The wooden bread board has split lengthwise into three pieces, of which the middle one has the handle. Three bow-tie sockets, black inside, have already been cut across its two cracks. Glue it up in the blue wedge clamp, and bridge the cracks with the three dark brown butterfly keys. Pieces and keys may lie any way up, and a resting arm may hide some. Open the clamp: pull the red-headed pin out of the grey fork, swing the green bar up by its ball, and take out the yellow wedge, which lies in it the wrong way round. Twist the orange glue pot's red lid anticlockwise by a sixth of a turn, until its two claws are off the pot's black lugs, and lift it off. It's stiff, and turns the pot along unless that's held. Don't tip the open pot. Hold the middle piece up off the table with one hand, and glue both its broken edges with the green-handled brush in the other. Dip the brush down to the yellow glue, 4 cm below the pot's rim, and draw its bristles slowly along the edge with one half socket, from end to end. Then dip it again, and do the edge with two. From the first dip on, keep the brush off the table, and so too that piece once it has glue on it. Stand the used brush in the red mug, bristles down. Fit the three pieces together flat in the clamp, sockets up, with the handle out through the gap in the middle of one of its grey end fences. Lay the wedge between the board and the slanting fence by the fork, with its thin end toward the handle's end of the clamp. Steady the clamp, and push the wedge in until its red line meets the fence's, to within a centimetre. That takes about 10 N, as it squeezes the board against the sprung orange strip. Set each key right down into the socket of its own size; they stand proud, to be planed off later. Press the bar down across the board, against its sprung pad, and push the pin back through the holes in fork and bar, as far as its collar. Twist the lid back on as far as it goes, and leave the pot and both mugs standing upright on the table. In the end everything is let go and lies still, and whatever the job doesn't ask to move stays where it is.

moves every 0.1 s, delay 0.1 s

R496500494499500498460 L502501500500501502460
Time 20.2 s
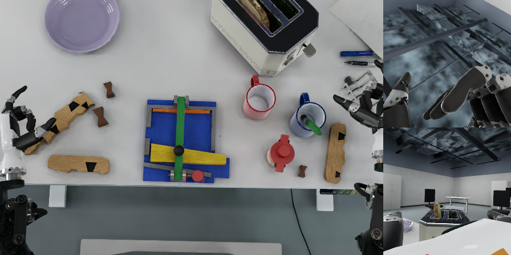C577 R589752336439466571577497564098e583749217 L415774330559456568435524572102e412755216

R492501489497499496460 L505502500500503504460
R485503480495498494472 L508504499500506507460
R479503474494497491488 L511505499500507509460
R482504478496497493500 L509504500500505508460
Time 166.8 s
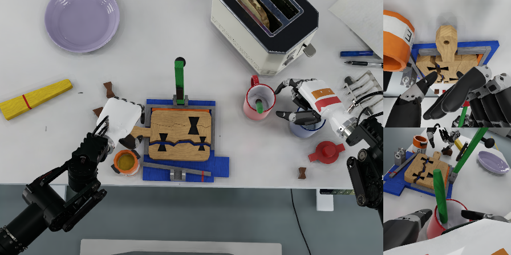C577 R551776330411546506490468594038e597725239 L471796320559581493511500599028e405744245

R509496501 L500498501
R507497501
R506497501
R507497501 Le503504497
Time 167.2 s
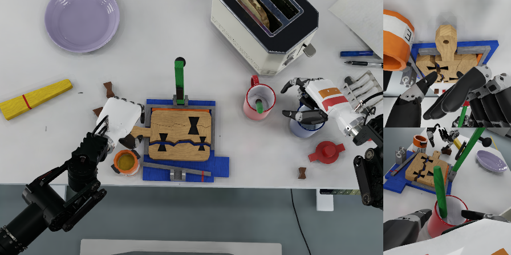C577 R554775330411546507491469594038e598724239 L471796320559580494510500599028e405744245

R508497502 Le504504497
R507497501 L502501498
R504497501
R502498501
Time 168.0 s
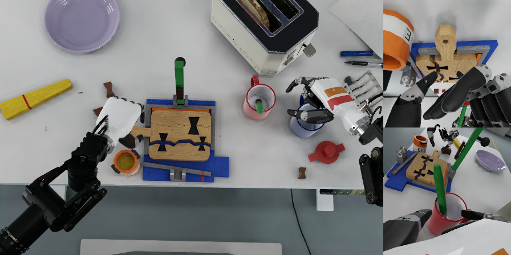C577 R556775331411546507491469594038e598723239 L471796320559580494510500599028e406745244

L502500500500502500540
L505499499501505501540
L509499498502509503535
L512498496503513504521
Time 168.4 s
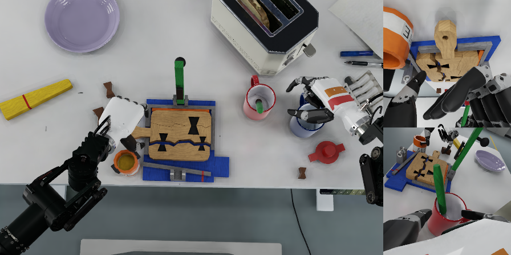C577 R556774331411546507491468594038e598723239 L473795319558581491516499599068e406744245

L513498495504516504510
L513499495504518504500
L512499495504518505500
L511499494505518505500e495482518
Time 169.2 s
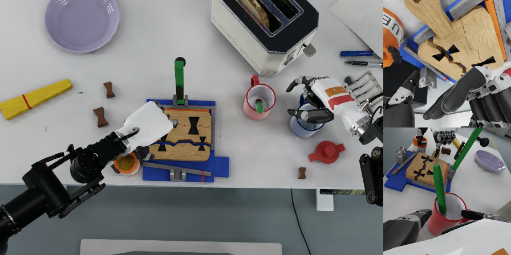C577 R557774331411545507491468594038e598723239 L484795312540589476563493577080e404734256

L507501492505517505500e501480517
L507502492505518505500e503477520
L505502494506518506500
L505502493505518505500
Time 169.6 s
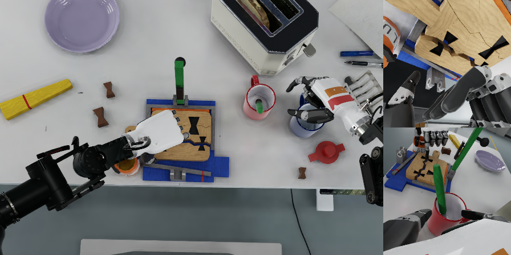C577 R557774331411545507491468594038e598723239 L488795308527593474582492557080e405728262

L507502492505518504500
L507502493505518505500e511481516
L507503492505518505500e514479518
L505502494506518505500
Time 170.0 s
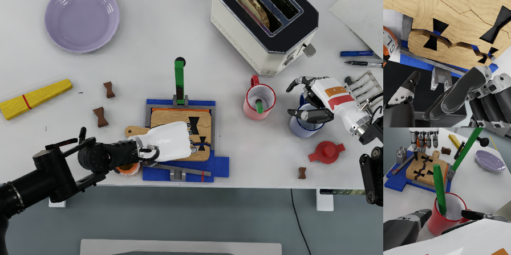C577 R557774331411545507491468594038e598723239 L491796303515596474594494533080e409723266

L505503494505518505500
L506504494505518505500
L505508496504514504500e519488511
L504512497503511503500e520490510
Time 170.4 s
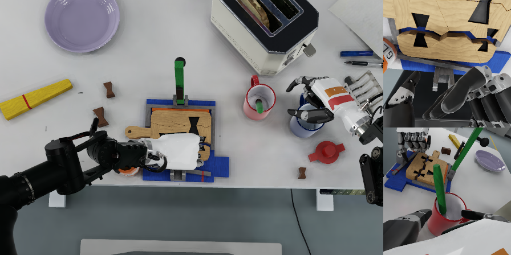C577 R557774331411545507491468594038e598723239 L494798300503598479600499507080e415719270

L500513503503507503500
L500511505502503501500
L499510505501502501500
L499508504e513495504
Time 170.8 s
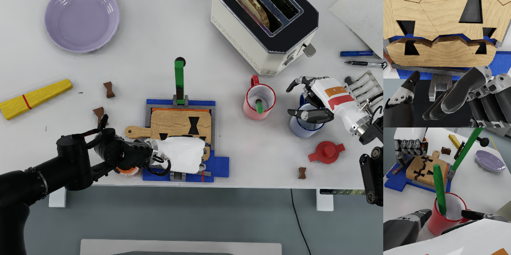C577 R557774331411545507491468594038e598723239 L495803300499598482600501498080e421718272

L499504507e513492505
L498502511
L499501507
L499501505
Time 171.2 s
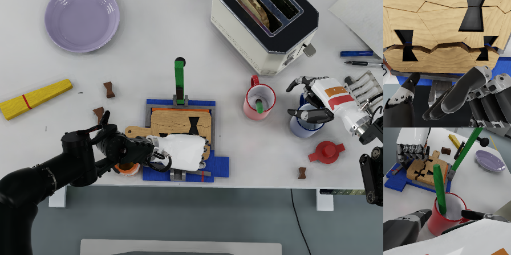C577 R557774331411545507491468594038e598723239 L495804302498598482600502497080e425717273

L499500506
L499500505
L499500503e503496502
Le502496502
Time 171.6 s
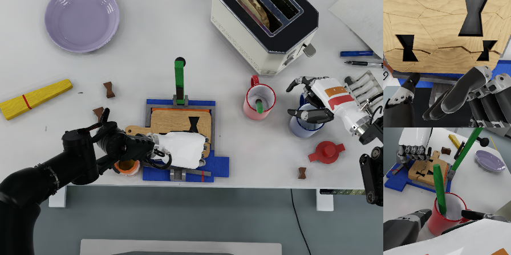C577 R557774331411545507491468594038e598723239 L495805303498598481600502497081e426717273

L499500502
L500499502
L499499502
hold
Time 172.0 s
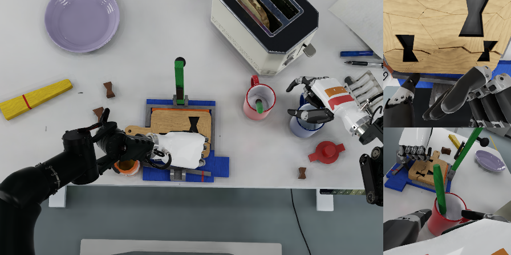C577 R557774331411545507491468594038e598723239 L495805303498598482600502497081e427716273

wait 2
R503501497499502500500 L500497498
R507502495499504500500 L500495495
R514505489497508499500 L498490491499498499500
R519506485496512499500 L497485488498496498500
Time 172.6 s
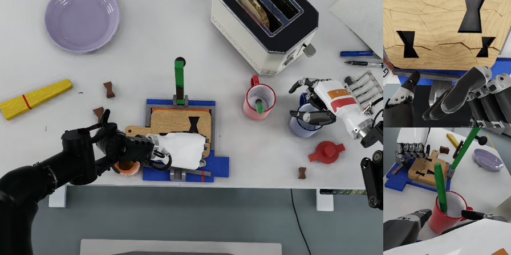C577 R559774329412546511496470595038e600722236 L495803302498598482600501498081e425715274

R523507479495514499500 L495483489496493496487
R525509476494516499500 L494483491495490494487
R526511475494517499500 L490487494494487492494
R525513475494517500500 L488491494493485491500
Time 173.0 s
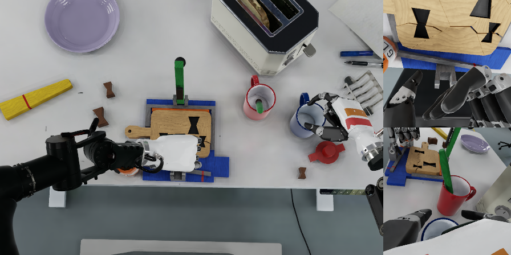C577 R569777322416548527517476596039e606719225 L493796299507597477599495510073e416711273

R514509484496509500500 L492497495495491495500e486499496
R514511485496509500500 L492497496495491495500e487499495
R520514482495515500500 L488494496494487492500
R513513485496510499500 L489497497496491495500
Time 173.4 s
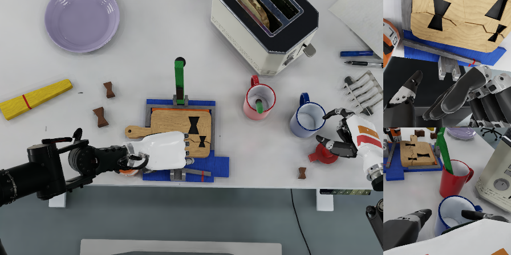C577 R577781315423549540536482592039e609716217 L488794298521593471595487528073e408710271

R511515486496509500500 L490497496495492494500
R517520484495513500500 L487494497494488491500
R512517486495510500500 L488498498496491495500
R508517489496509500500 L489497496495491494500
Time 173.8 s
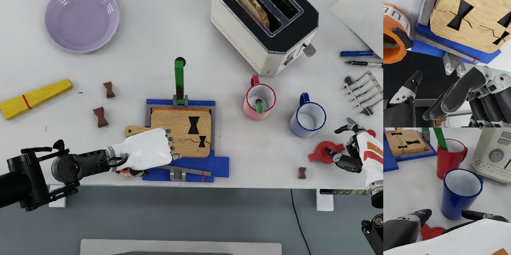C577 R583787309430552549550487585039e609716213 L483792298534589469588481543073e400711267

R511522488496511500500 L485494497493486491500
R508522488496509501500 L478496498493484490500
R505516492497506500500 L479496497493485490500
R502509496498503500500 L478498497493485490500
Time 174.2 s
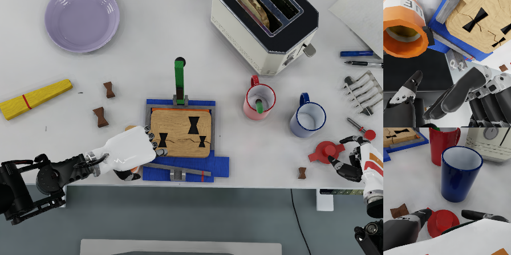C577 R587794305437555555561491579039e608719211 L476789297551581470576475561073e393713261

R499504498e498506496 L479498498493485490500e480512474
R499502499e498505495 L477500498492485490500e481514472
R500502499 L477501498492485489500
R500502499 L478503499493485489500
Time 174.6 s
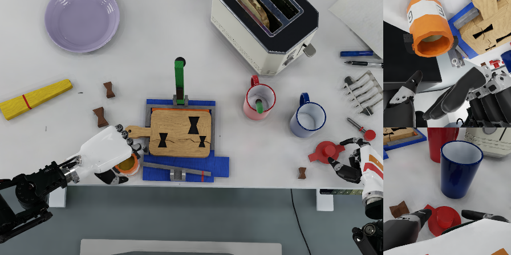C577 R587795305438555556562492578039e608720210 L467788298568569475556473578073e385716252

L477504500494485490500
L478507500494486490500e491516473
L479509500493486490500e493520471
L480515501492484490500
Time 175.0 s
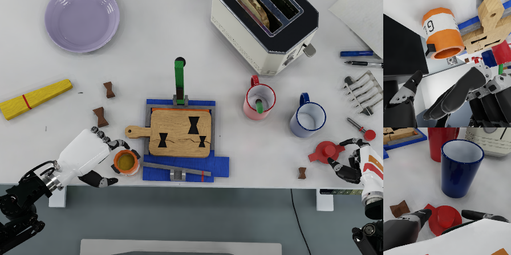C577 R587796305438555555562492578039e608721210 L459789299582555485534474590073e381721243

L484517501494485491500
L491511499496492494500
L495510500497495495500e504518482
L497511502498494496500e507521480
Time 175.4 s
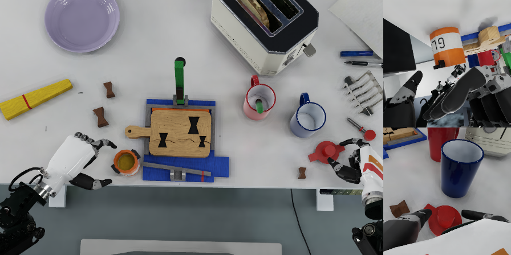C577 R587796305438555555562492578039e607721210 L453794300589545496516478596072e381727237

L496513500497493496500
L497510500498495497500
L498507500499496497500
L499507500499497498500e506513487
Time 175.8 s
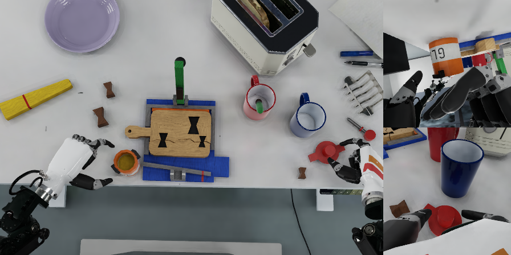C577 R587796305438555555562492578039e607721210 L452798300591540502507480598072e384733232

L499507500499497498500e507514485
L498507500498496497500
L499507500499498498500
L500504500
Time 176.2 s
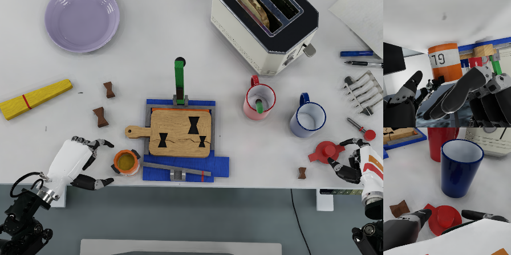C577 R587796305438555555562492578039e607721210 L452801301593538504503482598072e386737228

Le502504494
Le501503494
L499501499
hold
